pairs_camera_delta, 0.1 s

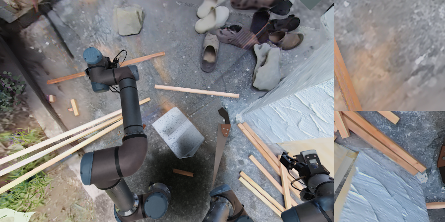R 522 185 780, 15 -29 95, -97 -23 9, 87. L -347 -227 1142, -7 5 100, -11 99 -6, 55. Camera 1242, 0 -20 -98

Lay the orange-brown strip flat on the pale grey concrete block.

L: position x=-14 y=-11 z=+18 rotation rx=-0.8 ry=+0.0 rz=-4.5 grip=+1
